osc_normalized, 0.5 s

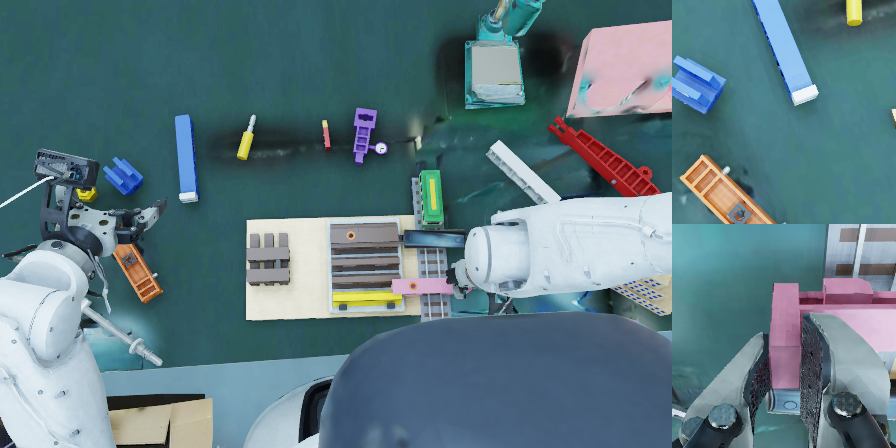R 315 -183 62, 0 0 -100, 4 100 0, 13. L 456 342 246, 79 -22 -58, -27 -96 0, 120. Camera 170 52 1050, 26 -2 -97, -7 -100 0

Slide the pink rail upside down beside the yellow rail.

[0.001, 0.063, 0.002, 0.000, 0.000, 0.000, 0.89, 0.000, 0.000, 0.000, 0.000, 0.000, 0.000, -1.00]
